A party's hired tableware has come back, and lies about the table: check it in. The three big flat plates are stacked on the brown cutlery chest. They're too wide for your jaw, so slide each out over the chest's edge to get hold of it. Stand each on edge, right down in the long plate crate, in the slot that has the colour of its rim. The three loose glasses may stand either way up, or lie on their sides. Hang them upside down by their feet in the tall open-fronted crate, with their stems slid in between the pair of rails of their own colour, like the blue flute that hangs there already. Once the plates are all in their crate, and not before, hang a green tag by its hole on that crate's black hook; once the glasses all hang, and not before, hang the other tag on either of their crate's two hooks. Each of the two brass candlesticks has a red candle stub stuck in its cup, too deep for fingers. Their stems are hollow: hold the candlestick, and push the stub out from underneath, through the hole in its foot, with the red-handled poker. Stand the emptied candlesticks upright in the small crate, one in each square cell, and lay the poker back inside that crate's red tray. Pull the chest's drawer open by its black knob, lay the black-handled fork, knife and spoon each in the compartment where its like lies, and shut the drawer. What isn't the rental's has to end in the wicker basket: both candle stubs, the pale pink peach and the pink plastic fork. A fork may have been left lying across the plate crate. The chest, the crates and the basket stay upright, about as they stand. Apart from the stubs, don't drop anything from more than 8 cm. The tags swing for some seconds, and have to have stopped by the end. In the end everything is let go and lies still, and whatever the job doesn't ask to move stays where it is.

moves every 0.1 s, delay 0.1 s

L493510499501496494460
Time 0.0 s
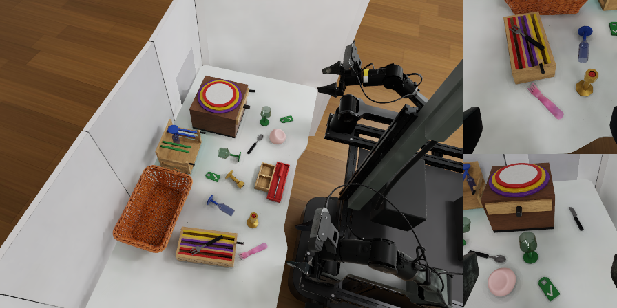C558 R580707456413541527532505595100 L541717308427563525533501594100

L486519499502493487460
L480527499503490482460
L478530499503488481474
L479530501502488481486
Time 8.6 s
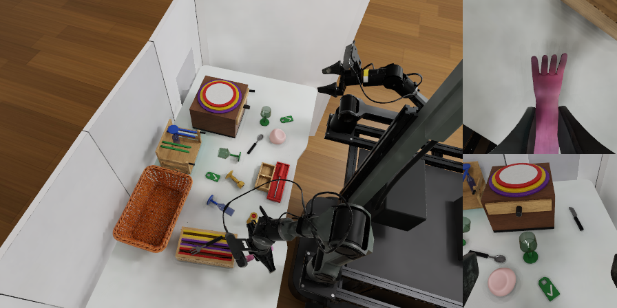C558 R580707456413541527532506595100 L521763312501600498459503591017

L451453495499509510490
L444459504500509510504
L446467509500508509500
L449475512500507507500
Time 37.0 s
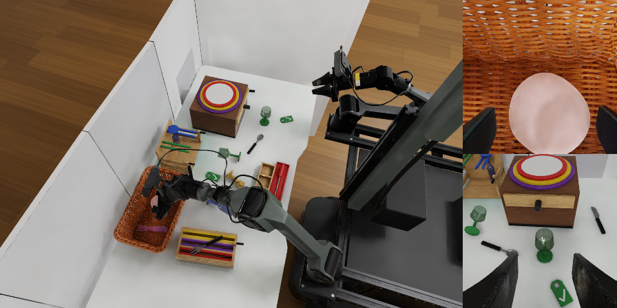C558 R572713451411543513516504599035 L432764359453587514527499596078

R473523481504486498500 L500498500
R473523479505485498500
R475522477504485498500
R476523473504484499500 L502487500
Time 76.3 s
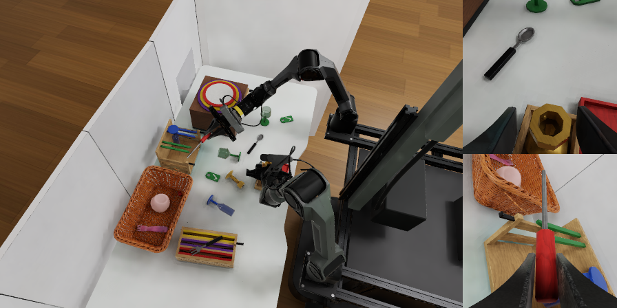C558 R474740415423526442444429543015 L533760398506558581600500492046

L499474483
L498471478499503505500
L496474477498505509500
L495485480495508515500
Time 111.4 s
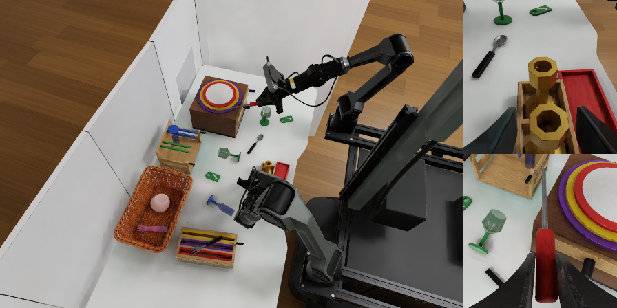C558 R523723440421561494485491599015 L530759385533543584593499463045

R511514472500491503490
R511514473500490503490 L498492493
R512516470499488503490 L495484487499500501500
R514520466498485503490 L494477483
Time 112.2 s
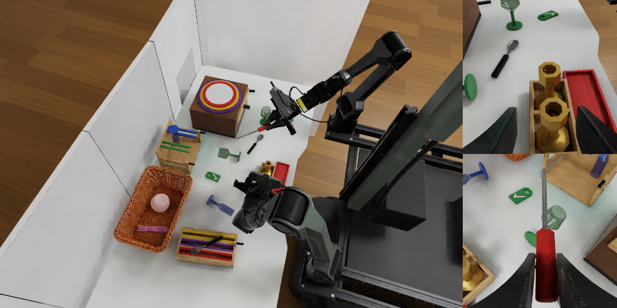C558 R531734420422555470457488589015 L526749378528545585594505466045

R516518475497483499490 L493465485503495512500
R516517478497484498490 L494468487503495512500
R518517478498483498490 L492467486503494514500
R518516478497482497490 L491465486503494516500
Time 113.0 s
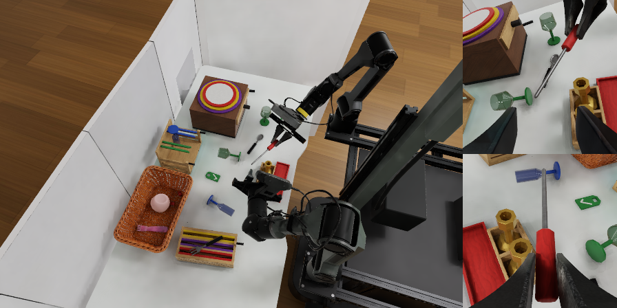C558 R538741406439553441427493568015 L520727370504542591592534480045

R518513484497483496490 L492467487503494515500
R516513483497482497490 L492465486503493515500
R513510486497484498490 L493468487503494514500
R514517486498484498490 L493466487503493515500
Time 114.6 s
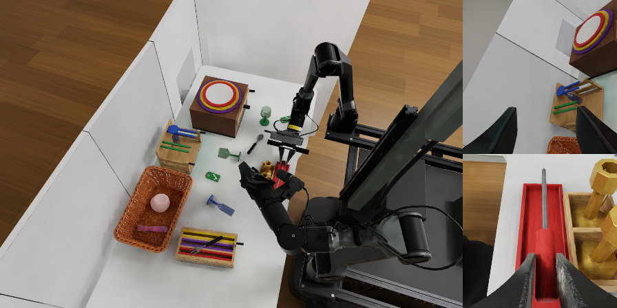C558 R549764396475554420404499530015 L509685354457517588555583511045

L498472494503496510500
L499474494502497509500
L499474494502496509500
L500476494502497508500
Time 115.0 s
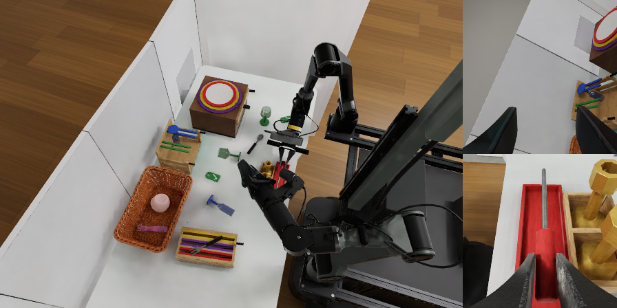C558 R549764396475554420405499530015 L507678351451511587546587515045

L501478496502497507500
L500480496502497507500
L501481496502498507500
L500481496502498506500
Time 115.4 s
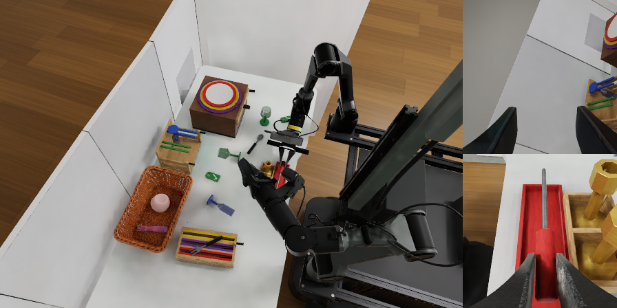C558 R549764396475554420405499530015 L507674350449507586541589517045

L500481496502498506500
L502483498501498505500
L503486499501499504500
L503489499501499504500
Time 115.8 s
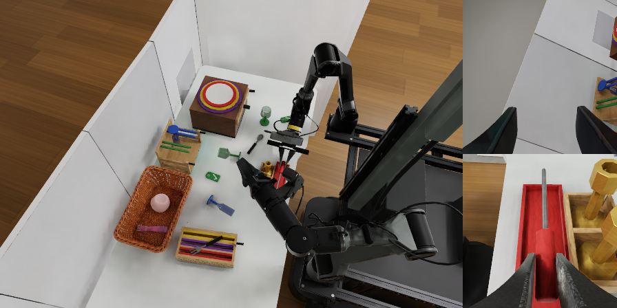C558 R549764396475554420405499530015 L506672349447505585538591519045

L502490499501499503500
L502491499
L502491499
L501492499
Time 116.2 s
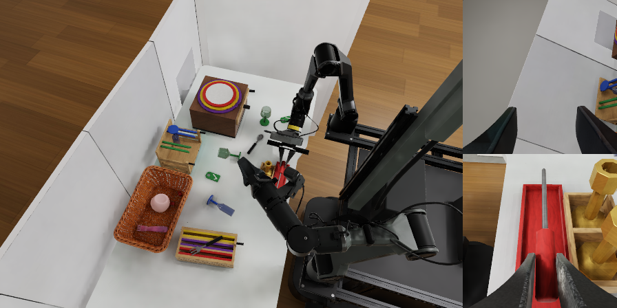C558 R549764396475554420405499530015 L507671349447504585537591519045

L500495500
L500497500
hold
hold
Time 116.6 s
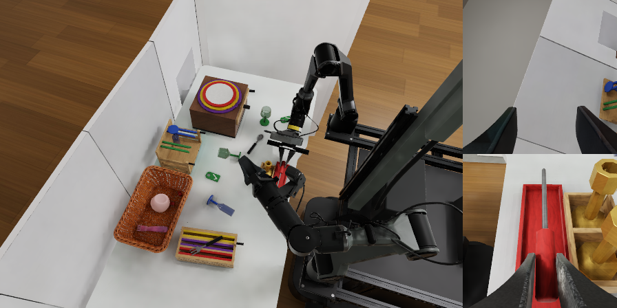C558 R549764396475554420405499530015 L507669349447502585535592519045

hold
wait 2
R500506500
R500511500
R499513500
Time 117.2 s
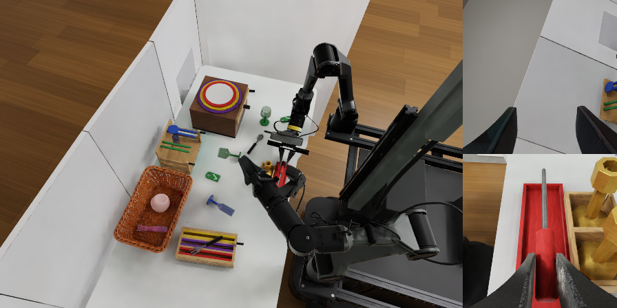C558 R549765396475554420405500530015 L507669349447502585535591520045

R499511500501500500490
R498509500
R499509500
R498509500
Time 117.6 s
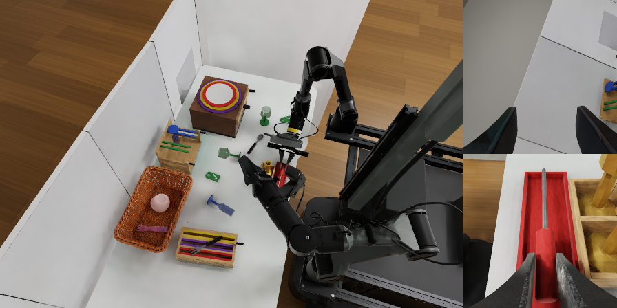C558 R550769396476555420405501530015 L507669349447502585535591520045

R497508501501500501490
R497505500
R496502500
R496500500
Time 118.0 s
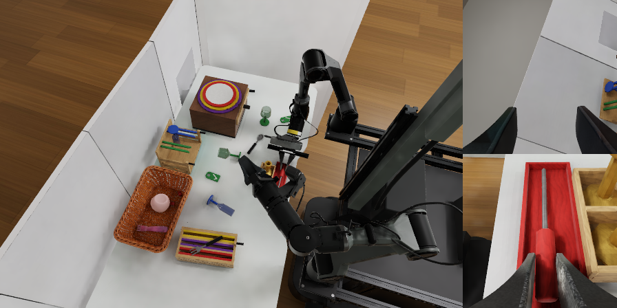C558 R550771396476556420405501530015 L507669349447502585535591520046

R496500500
R496500500
R496500500
R496499500
R497499500
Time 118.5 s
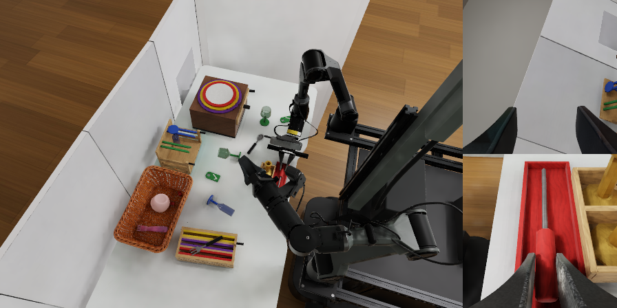C558 R550771396476556421405501530015 L507669349447502585535591520046

hold
hold
hold
hold
R500500500500501500514 L495515501500496494506
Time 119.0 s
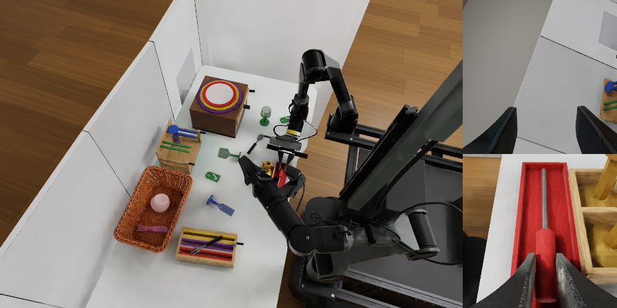C558 R549771396475555421405500530015 L507669349447502585535591520046

R500500500500501500512 L491530502501493488506
R500500500500500500510 L491532503501493487500
L490539502502491484500
L490541502502490482500
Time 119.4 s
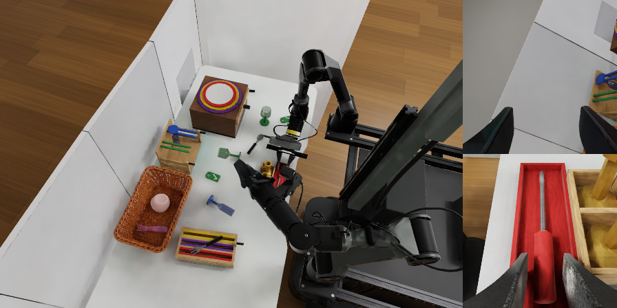C558 R549771396475555421405500531025 L504676350441508581542588522051

L492536501502491485500
R502488505500501500500 L491539500501490484500
R502475510 L491542501501490482500
R502476510 L493536501501492485500
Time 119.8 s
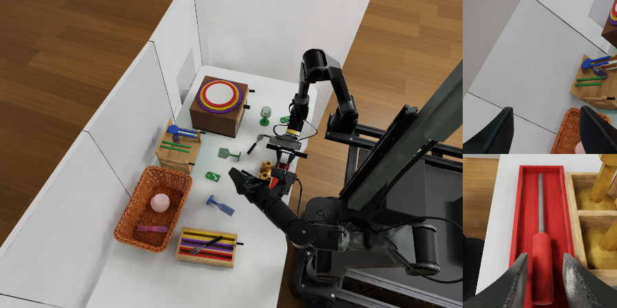C558 R548769396474555420405499531026 L501686350435516574553580529051

R504478514503505499500 L493540501501491483500
R504479518505509499500 L492545501501489480500
R503485515505508499500 L494539501500492483500
R499488519505512500500 L494541500499491482500
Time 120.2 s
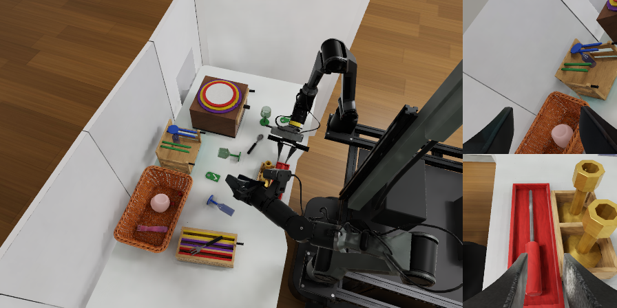C558 R548760400468555423407498536026 L499696350430525567561570537051

R496489524506516501500 L495545501499490480500
R494487530507521502500 L495551502499488477500
R491486534507525502500 L495553501499487476500
R491486535507525502500 L496552501498487476500
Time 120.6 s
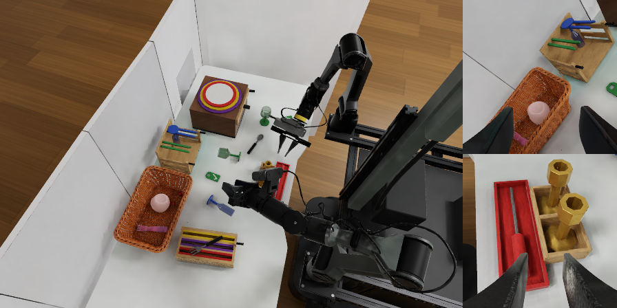C558 R547755406455558432414492550026 L497708350429540558569557545051

R491486536507525502500 L498551501497487476500
R492486537506525502500 L499548502497487477500
R493486538506526502500 L498544503498487478500
R494485540505526502500 L498542504498487478500
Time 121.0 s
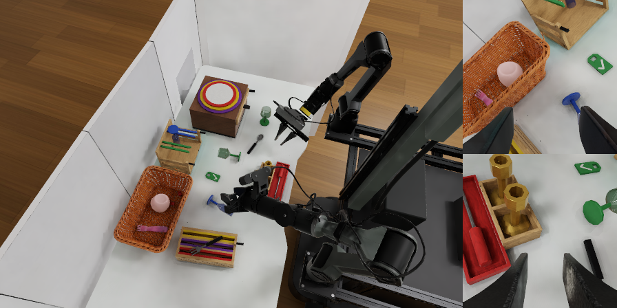C558 R543750417437560451430484570026 L496723350434559546573539556051

R494484541505526501500 L499542505498487478500
R495482543505525501500 L500542505498487478500
R497481543504525501500 L501542506497488479500
R497485532503518501500 L502530505498492486500
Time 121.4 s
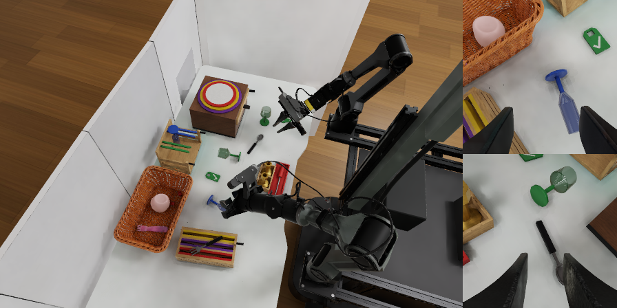C558 R541744429425561474452477584026 L495736350443575535570522568051

R497482531502517501500 L502527505498493487500
R497479534503517501500 L502528505498492487500
R497479533503516501500 L502528506498492487500
R499478535502517501500 L503529505497492487500
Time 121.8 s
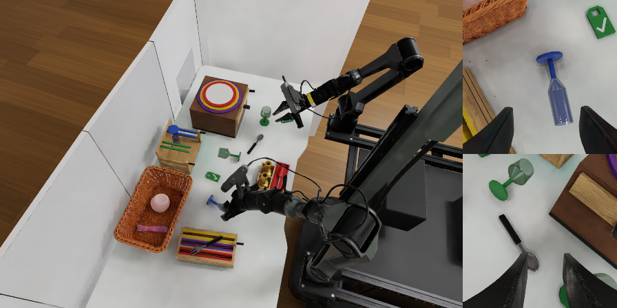C558 R540739439421560490468473591026 L495745351452583527565512575051

R500475538501518500500 L502530505498492487500
R501474538501518500500 L502529505498492487500
R502473538501518500500 L503530505498492487500
R504473539501517500500 L503530504497491487500
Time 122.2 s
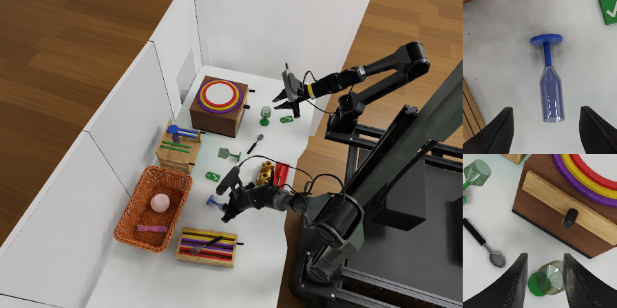C558 R540732449420560506485470594026 L495753352462590521557505582051

R505471540501517500500 L503530503497491486500
R505480528501511500500 L502521502498494491500
R505479527500511499500 L502513501499498495500
R506477529501512499500 L501507500
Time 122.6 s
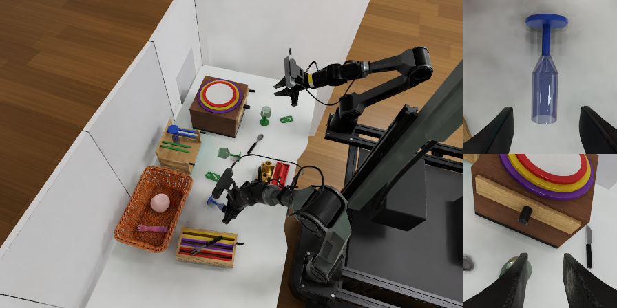C558 R540724460422559519500469595026 L496761354472595516548499588051

R507471535501514500500 L500504499
R506478526501511500500 L500504500
R507478527501510500500 L500504500
R508477530500511500500 L500503500
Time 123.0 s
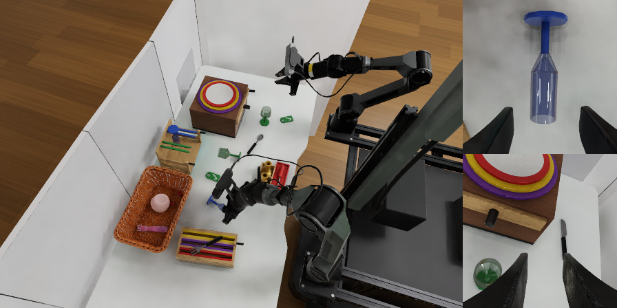C558 R541717469425560529511468594026 L497761354473595516548499587051

R508474534500512500500
R506479526499510500500
R506484522499508499500
R506487519500507498500
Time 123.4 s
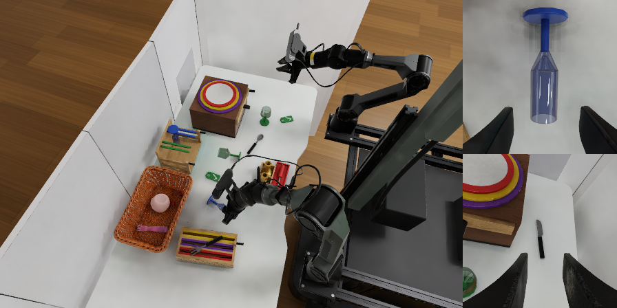C558 R543709478428558538523468592026 L497762353473595516549500587051

R505489518499506498500
R504491516499506499500
R504492514499505499500
R504494511499504499500
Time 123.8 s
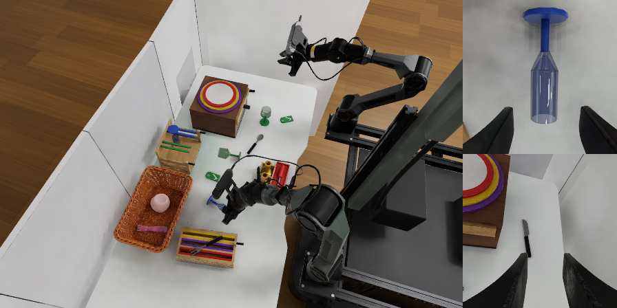C558 R544705484430558543528467590026 L497762353473595516549500587051

R503495509499503499500
R503495509499503499500
R503495509499503499500
R503495509499503499500
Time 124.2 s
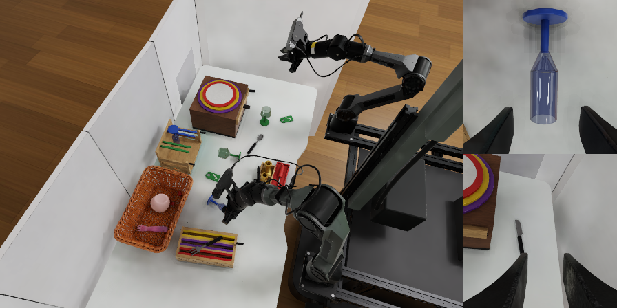C558 R545703487432558545531467589026 L497762354473595516549499587051

R502497506499503499500
R501499503
R501500502
R501501502
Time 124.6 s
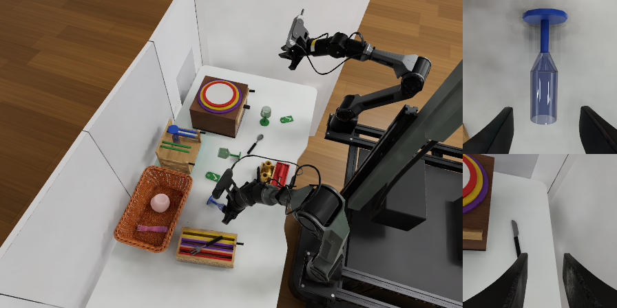C558 R546702488433558546533468589026 L497762354473595516549499587051

R501500502
R501500502
hold
hold
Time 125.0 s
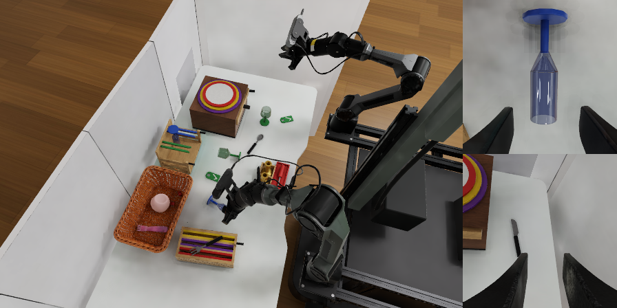C558 R546702488433558546534468589026 L497762354473595516549499587051

hold
hold
hold
L497508501
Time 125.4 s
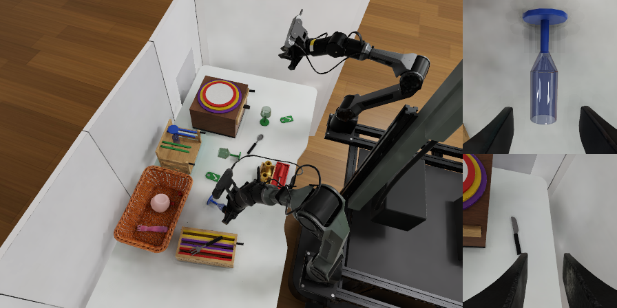C558 R546703489434560546533468589026 L497762354473595516549499587051

L494516502
L495514502
L495513502
L495512503
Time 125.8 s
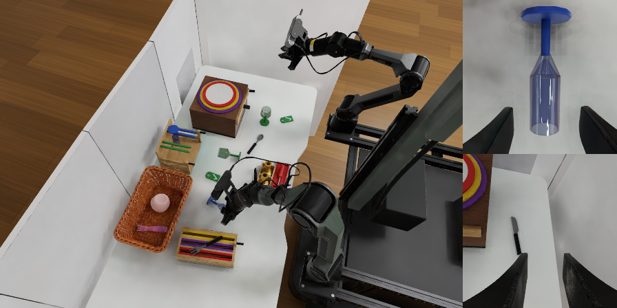C558 R546703489434560546533468589026 L496766354474595516550499587051

L494513503
L496509502
L497507501
L497507501
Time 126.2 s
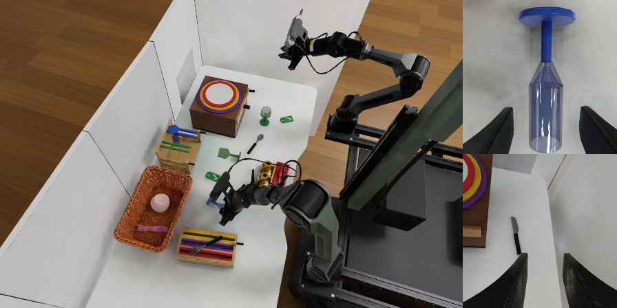C558 R546703489434560546533468589026 L494770355473595516550499587051

L497508501
L497508502
L497508502
L498507501
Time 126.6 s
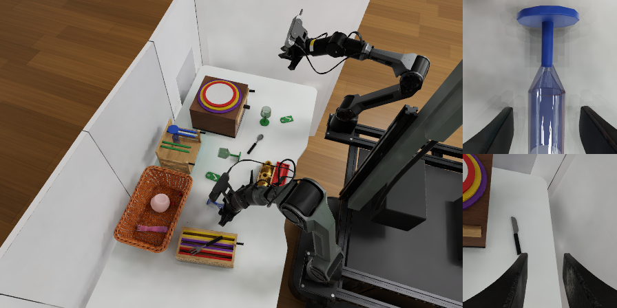C558 R546703489434560546533468589026 L493772355473595516550499587051

L499504501
hold
hold
hold
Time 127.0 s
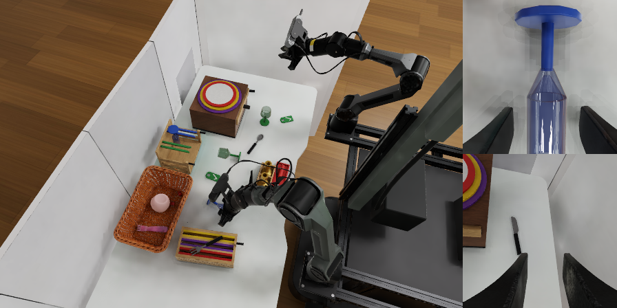C558 R546703489434560546533468589026 L493774356473595516549499587051

R492505488496498502539 L500500500500500500460
R484509475491497503539 L499500500500500500460
R479514466487496505525 L500500499500500500463
R485513475490498503507 L500500500500500500474
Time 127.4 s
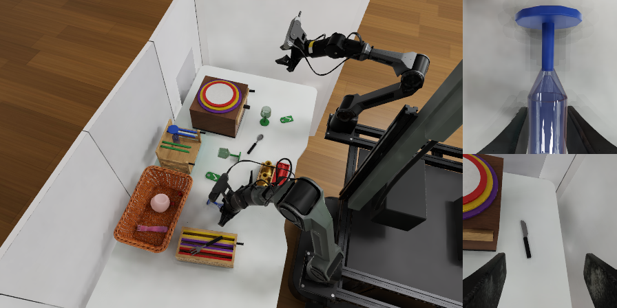C558 R542703484431560541532474591061 L493774356473595516549499587027

R486515475490498502500 L500500500500500500474
R483516471489497503500 L500500500500500500474
R480518465487497504500
R479518463485497505500
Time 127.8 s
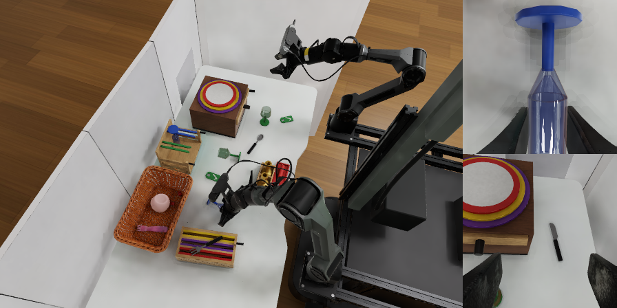C558 R537707475428562532530486594064 L493774356473595516549499587027

R479517462485497505500
R479517462486497505500
R479517461486497504500
R479516461486497504500
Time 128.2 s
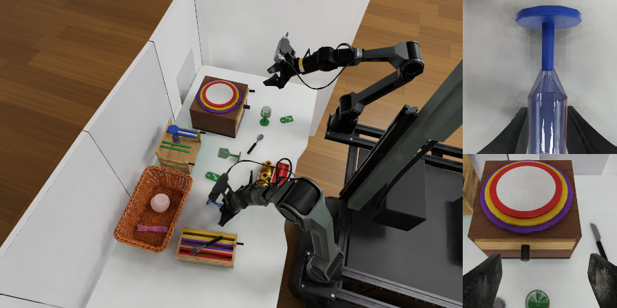C558 R530711462424562519528504596064 L493774356473595516549499587027

R479516461486496504500
R480515461485496504500 L500490500500501501490
R480515460485496504500 L500480501
R481515461485496504500 L500473502500502502490
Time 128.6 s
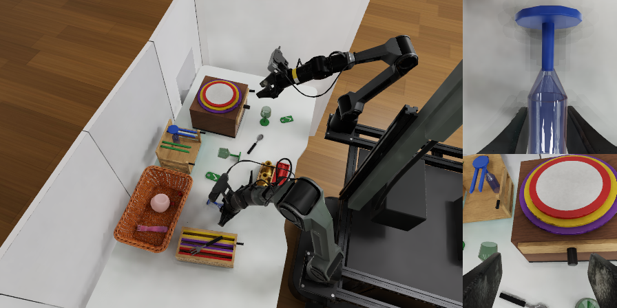C558 R523715449421561507524520595064 L493773355473595516550500587027

R481514461484496504500 L499469504501504504490
R481514460484495504500 L499470507502507506490
R483513463486495503500 L499474509502509507490
R483512462485494503500 L499477511502511508490
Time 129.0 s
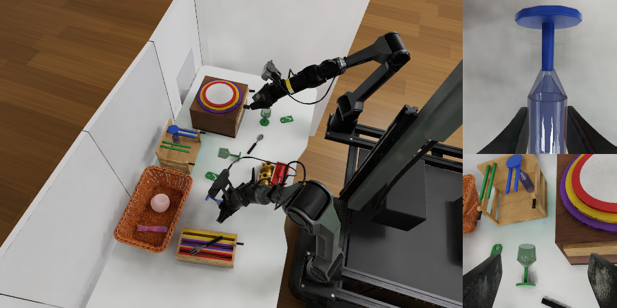C558 R516719437418557494519538591064 L492766356470594518554501584027

R482511461484494503500 L499478513503514510490
R485509467485495502500 L499481512503513510490
R484507466483494502500 L499481514503514511490
R481505463482492502500 L499480515503515512490
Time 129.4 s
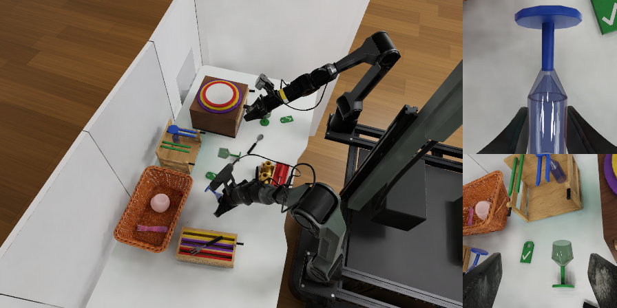C558 R511723426417553481514553584064 L490760360464590524564504577027

R484502469486493502500 L499483513502513510490
R484501467485492502500 L499481514502515512490
R481501465483491502500 L499479516503517514490
R478502461480490501500 L499476518503519516490
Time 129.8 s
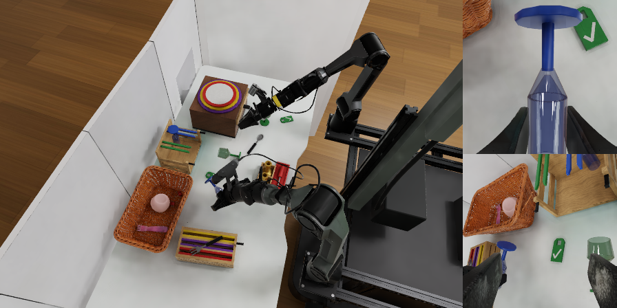C558 R505725416418547467508567574064 L489756364458585532573510568027

R478501461479489501500 L498474520503520517490
R480500463479489501500 L498475519503519517490
R482499467481489500500 L499477517503517515490
R486498476485492500500 L499481513503513512490
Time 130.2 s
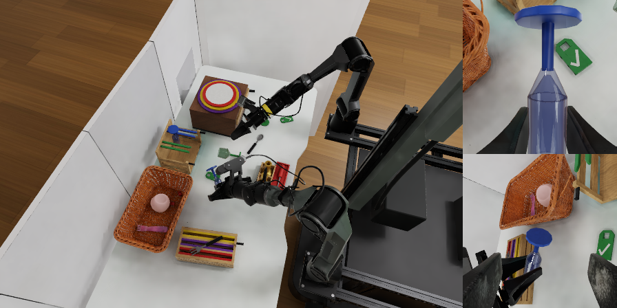C558 R498726403423537448501582557064 L487750370453577543583522552027

R493497487492495500500 L499481512503512512490
R498497495496498501500 L500481511503512512490
R499498499 L500482511502512512490
L501485507502508508490
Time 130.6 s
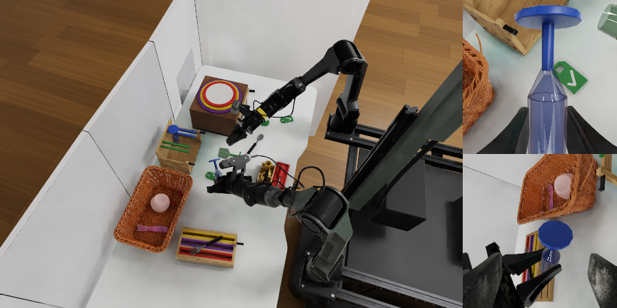C558 R495726398426532441499587549064 L487746374451570552586531540027

L501487506502507507490
L501488506502506507490
R500498501 L501487506502506507490
L501487506502506507490
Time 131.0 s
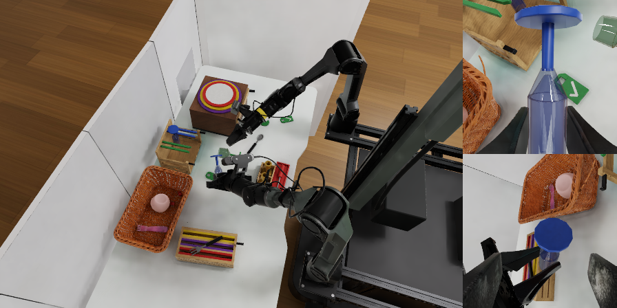C558 R495726398426532440498587549064 L486743377450566556587537533027

L501488506503506507490
L501489505502505506490
L502491503502504504490
L502494501
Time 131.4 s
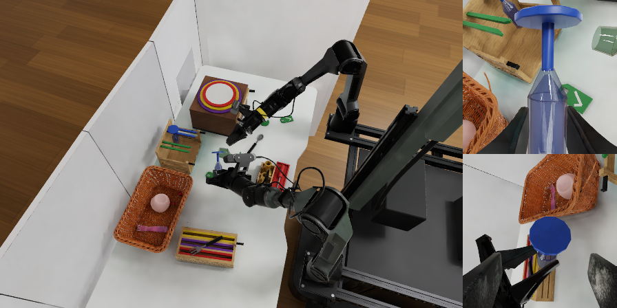C558 R495726398426532440497587549064 L486741379450562560586542529027

L502495500
L502495500
L501495500
L501496500
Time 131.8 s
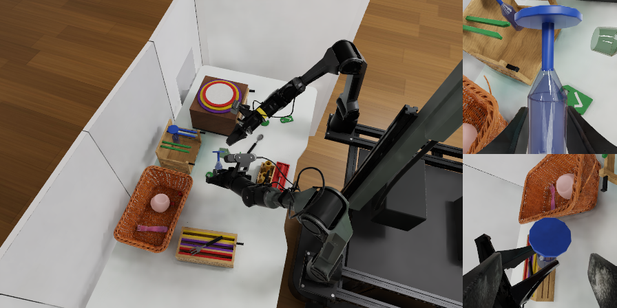C558 R495726398426532440497587549064 L486741379450562561586543527027

L501496500
L501497500
L500497500
L500499500
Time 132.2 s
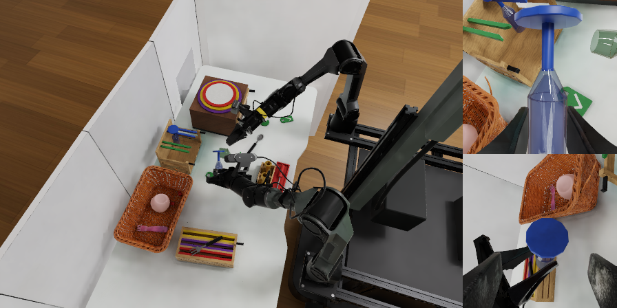C558 R495726398426531440498587549064 L486740379450561562586543527027

hold
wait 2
R494503495
R488505489
R488505489
